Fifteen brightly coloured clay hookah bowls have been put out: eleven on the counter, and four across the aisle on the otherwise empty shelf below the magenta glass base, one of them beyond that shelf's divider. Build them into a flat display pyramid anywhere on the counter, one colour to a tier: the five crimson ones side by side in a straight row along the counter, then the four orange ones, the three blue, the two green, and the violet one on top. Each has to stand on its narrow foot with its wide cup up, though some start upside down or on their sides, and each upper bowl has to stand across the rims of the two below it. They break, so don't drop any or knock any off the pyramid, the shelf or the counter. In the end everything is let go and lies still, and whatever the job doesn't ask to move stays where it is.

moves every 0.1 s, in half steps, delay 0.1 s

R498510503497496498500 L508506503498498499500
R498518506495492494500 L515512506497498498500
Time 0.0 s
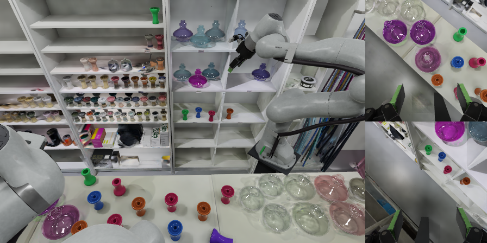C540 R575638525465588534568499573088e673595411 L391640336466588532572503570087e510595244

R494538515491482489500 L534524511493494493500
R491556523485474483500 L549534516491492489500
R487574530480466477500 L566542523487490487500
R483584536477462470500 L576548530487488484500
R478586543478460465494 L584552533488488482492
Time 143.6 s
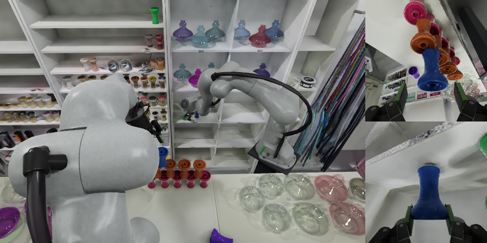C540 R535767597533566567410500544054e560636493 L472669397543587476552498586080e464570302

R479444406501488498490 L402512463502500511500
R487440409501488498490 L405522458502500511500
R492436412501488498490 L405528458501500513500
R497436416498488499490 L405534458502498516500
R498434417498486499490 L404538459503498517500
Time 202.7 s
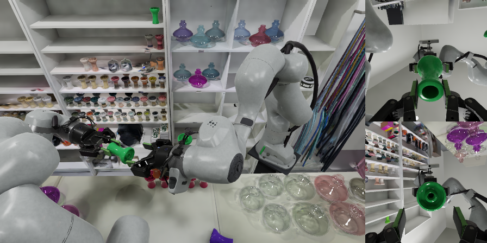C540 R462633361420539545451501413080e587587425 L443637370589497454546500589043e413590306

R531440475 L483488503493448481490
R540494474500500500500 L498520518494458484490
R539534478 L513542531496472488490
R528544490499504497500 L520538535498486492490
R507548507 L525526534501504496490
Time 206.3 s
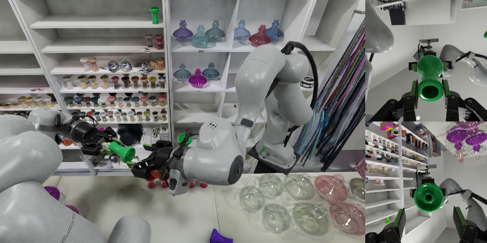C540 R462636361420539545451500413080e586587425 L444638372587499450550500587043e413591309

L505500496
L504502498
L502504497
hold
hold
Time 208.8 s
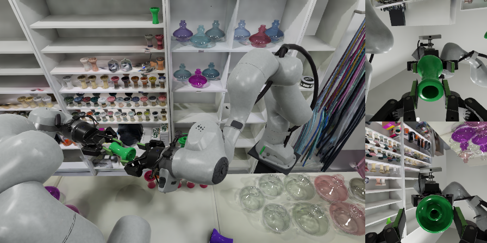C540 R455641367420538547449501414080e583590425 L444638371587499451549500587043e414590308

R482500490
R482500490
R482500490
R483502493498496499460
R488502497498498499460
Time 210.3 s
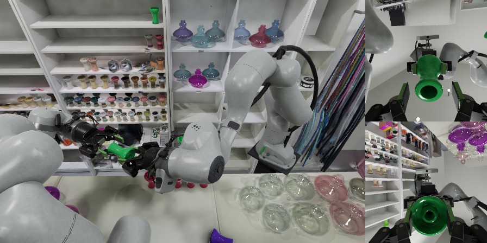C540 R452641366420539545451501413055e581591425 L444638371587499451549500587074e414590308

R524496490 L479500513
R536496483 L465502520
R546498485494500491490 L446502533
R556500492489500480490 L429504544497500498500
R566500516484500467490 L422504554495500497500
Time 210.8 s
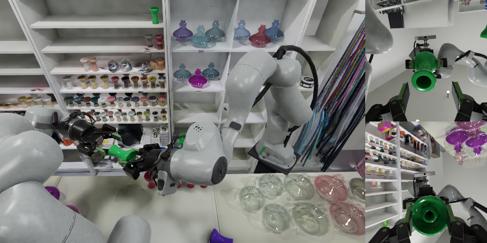C540 R454642363420541544452500412055e582590425 L442637374588502452548499588074e413591309

R570492536479498459490 L421506560495498494500
R572486554475496454490 L430506564495498494506
R577486569475496454490 L439506565496496492506
R583492573475496454490 L450504563496496492505
R588498574477496455490 L458504558495498494500
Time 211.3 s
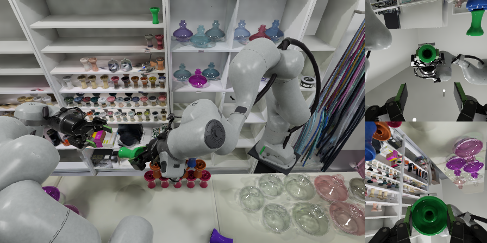C540 R462642367435567534454500411055e586585432 L431636383590502456544499590079e407600314

R589504572478496454490 L464504550495498494500
R590508571478496454490 L469506546496498495500
R585510567478498454490 L470506540496498495500
R582512565480498455490 L473508537495498497500
R575512561481500453490 L473508533495498497500
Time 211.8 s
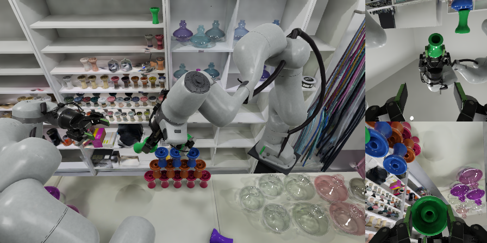C540 R472642378458589519458499409055e593578441 L427635392592501460540498591079e404606319

R573514559480500450490 L475510529493498496500
R572514554482500449490 L478510526493500496500
R567510548480500448490 L479512524493500496500
R562506540480500448490 L480512523496500495500
R555506533480500448490 L481512521496500495500
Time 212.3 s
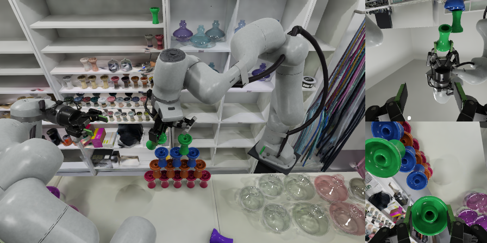C540 R480644388485599506460499408055e593577445 L425634396593501462538499593079e403610321

R548510523480500450490 L483514518495500497500
R539512514481500453490 L484514513493502496500
R534514506481500456490 L486514510493502496500
R530512501482500459490 L488514507493502496500
R529508496483500462490 L489514505493502496500
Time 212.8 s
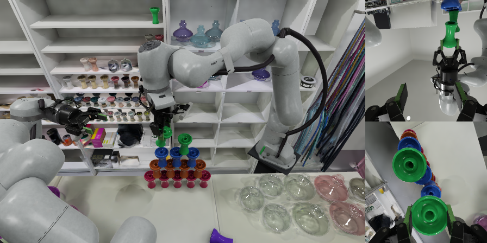C540 R485645395510599496462500407055e587581449 L424634398593501463537498593079e403612323

R528506495486500464490 L491514503493502496500
R529502493486502467490 L491514503493502496500
R528502490488502468490 L491512503496502495500
R526502486489502471490 L492510504
R525504485489500473490 L495504504
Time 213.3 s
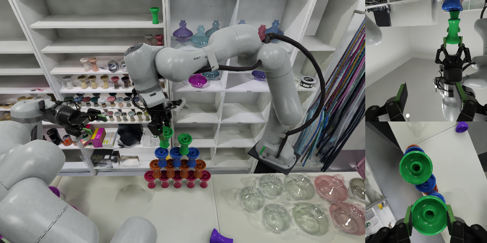C540 R486648397527596489463500407055e578587451 L423635399593499463537500593079e402614324

R524504482492500480490
R523504480494500484490
R526500479496500488490 L502496497
R529494479498502489490 L504496498
R531490480500502490490 L504498498
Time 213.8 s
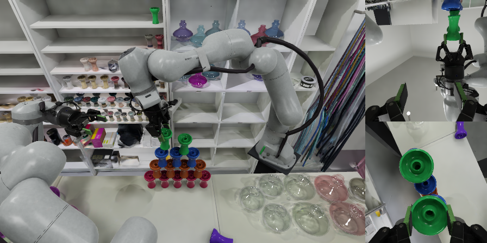C540 R485650398533593486464499407055e573591451 L422636399593498462538500593079e402616325

R530488481500502490490 L505498496
R530490481500502490490 L505498496
R528490483500502490490 L505498496
R525492485500502493490 L504498498
R516496491501504496490 L502500497
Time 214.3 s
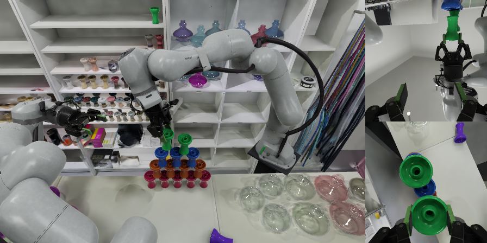C540 R488649396535592486465499407055e573591451 L422636399593498462538499593079e402616325

R508498496 L502500497
R504498501 L502502497
R502500504 L502502497
L502504497
L499504497
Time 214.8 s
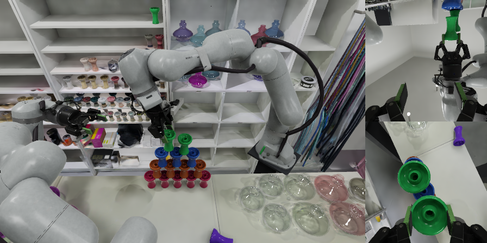C540 R489649395537592485463500407055e573591450 L423635399592498462538500592079e402616325

hold
hold
hold
L501502503
L502502504
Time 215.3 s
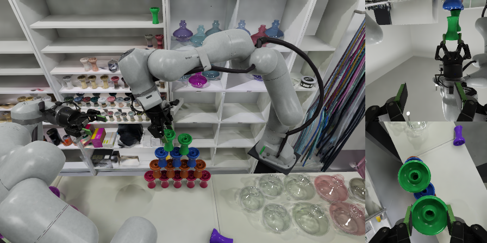C540 R489649395537592485463500407055e573591450 L423636399593498462538500593079e402615324

hold
hold
hold
hold
hold
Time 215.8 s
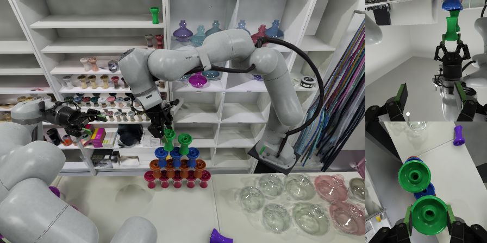C540 R489649395536592485463500407055e573591450 L423636399593498463537500593079e402615324

hold
hold
hold
hold
hold
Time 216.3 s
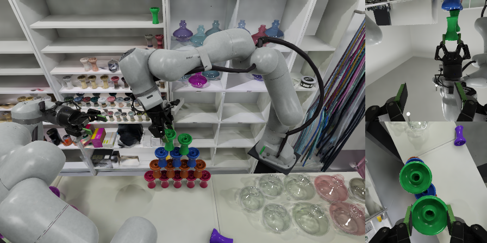C540 R489649395537592486463500407055e574591450 L423636399593498462538500593079e402615324

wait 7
R500506500501498498490
R498512499501498496490
R497518501
R497522501502500494490
R496524499
R494526498
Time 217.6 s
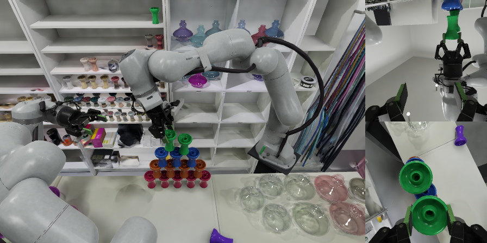C540 R490650396537592486463501407055e574591451 L423636399593498462538500593079e402615324

R492524497
R491524496
R491520496
R491518496
R491514496
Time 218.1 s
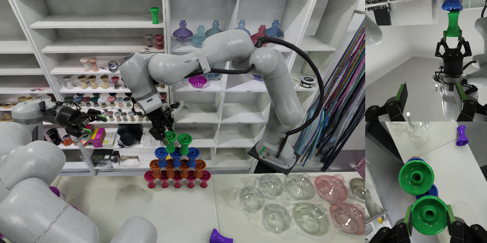C540 R490653396538591486463502407055e573591451 L423636399593498462538500593079e402615324

R491512496
R491510496
R491510496
R491510496
R491508496
R491504496
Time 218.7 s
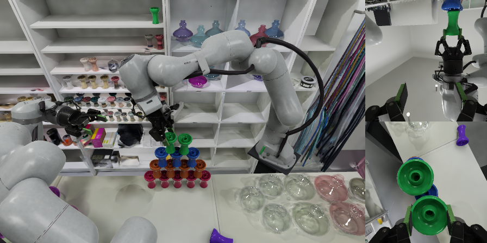C540 R490654396539591486462502407055e573592451 L423636399593499462538500593079e402615324

R492498497
R494496498
R498496499
R500498500
R502498504
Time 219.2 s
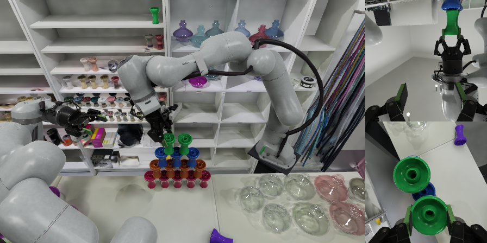C540 R489654395539591485462500407055e572593451 L423636399593499462538500593079e402615324

R503500507
R503500507
R503500507
R502500504
hold
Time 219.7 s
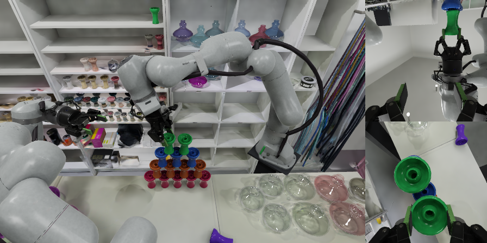C540 R489654395539591486463501407055e572593450 L423636399593499462538500593079e402615324

hold
hold
hold
R500500500500500500525
R500500500500500500525
R500500500500500500525
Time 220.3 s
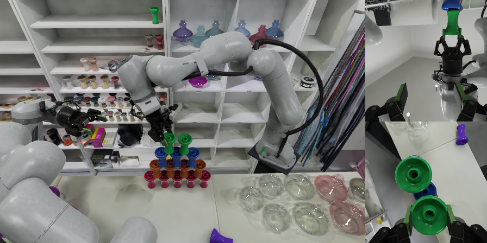C540 R489654395539591486463502407061e572593450 L423636399593499462538500593079e402615324

R500500500500500500519
R496492502500500500507
R493484503
R486468503
R479458503499500497500
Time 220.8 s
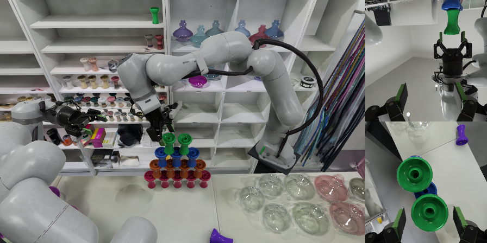C540 R489652396539591486463502407080e571594449 L423636399593499462538500593079e402615324

R486452481497500493500
R494452459496500492500
R507468432493500493500
R517480417495500494500
R528496413495500494500
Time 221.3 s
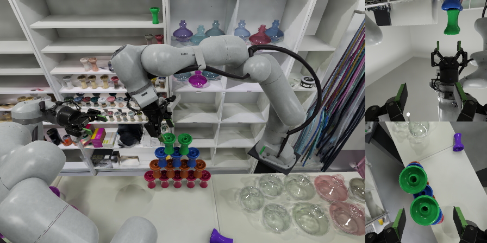C540 R489644391542590486464503407080e567599445 L423636399593499462538500593079e402615324

R539506410495500494500
R541518414493500493500
R545530417491502492500
R543546418488502492500
R543558423488502492500
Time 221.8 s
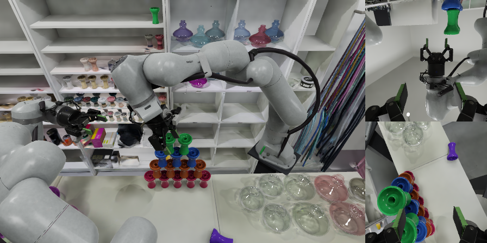C540 R495646377545588487465504406080e567600440 L423636399593499462538500593079e402615324

R546564429490502493500
R547566435491504492500
R548568440493504493500
R548568443493504493500
R546570447492504494500
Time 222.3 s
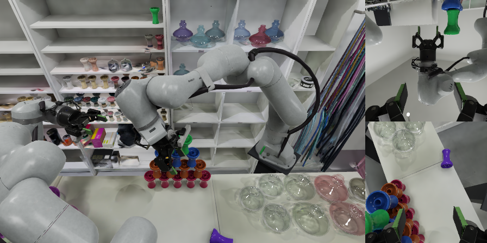C540 R501661365549586486466504406080e567600439 L423636399593499462538500593079e402615324

R545572448492504494500
R544574450492504494500
R543576452493506493500
R541576450493506493500
R539580449491506492500
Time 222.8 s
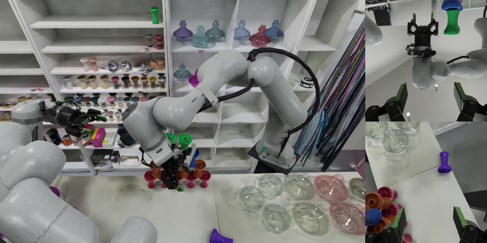C540 R507675357551585485467504406080e567601438 L423636399593498462538500593079e402615324

R538580448491506492500
R538582448491506492500
R538582448491506492500
R538580448490508493500
R536580450490508493500
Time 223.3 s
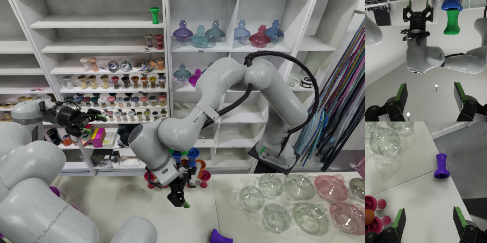C540 R513690349554583484467503406080e564605436 L423636399593499462538500593079e402615324

R537580453491508492500
R537578453491508492500
R537578453491508492500
R538576451491510492500
R538568455491510492500
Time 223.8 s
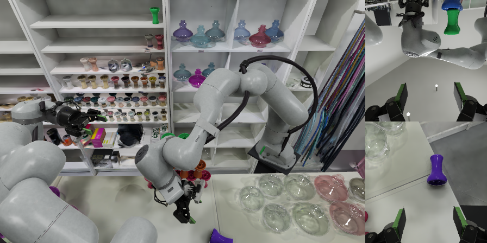C540 R518706342556581482467503406080e561611433 L423636399593498462538500593079e402615324

R532552464491510492500
R529540471493510493500
R526530476493510493500
R523524480493510496500
R521520480493510496500
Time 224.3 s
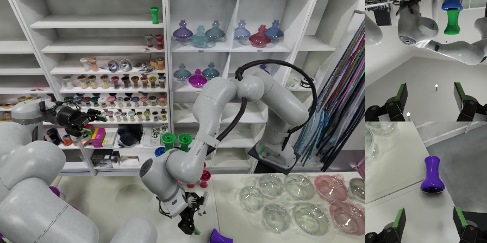C540 R523715338559578480465502406080e559615431 L423636399593498462538500593079e402615324

R521516483493508496500
R520514485493508496500
R520512485493508496500
R520512485493508496500
R519510486495508497500
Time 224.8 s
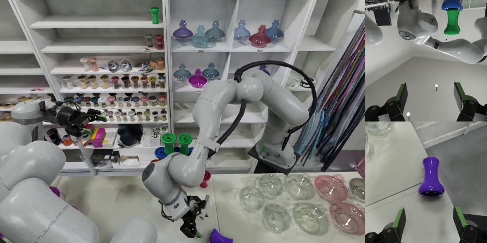C540 R525718336559578479465502406080e559617431 L423636399593498462538500593079e402615324

R518510488494508498500
R515506488494508498500
R513502492494508498500
R510498492495506497500
R510496492495506497500
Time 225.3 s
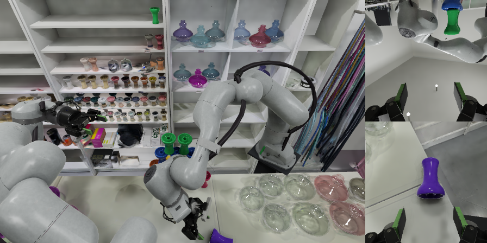C540 R526720336560578479465502407080e559617431 L423636399593498462538500593079e402615324

R510496492495506497500
R510496492495506497500
R508498496496506499500
R506498499
R504496505
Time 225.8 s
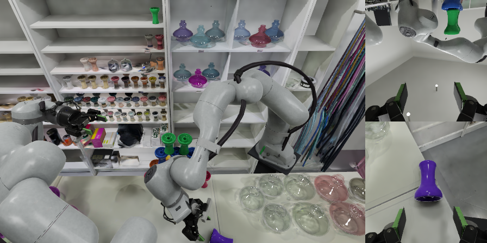C540 R527721334560576476462501408080e559617431 L423636399593498462538500593079e402615324

R502492508
R500490510
R500490507
R499492504
hold
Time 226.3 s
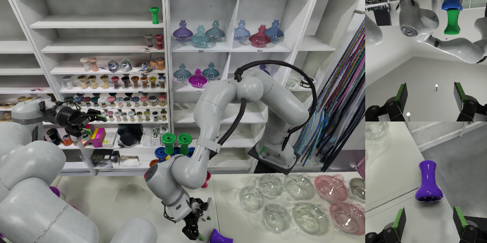C540 R527720335560577475461501408080e559616432 L423636399593498462538500593079e402615324

hold
R501504498
R499504497
R499504497
hold
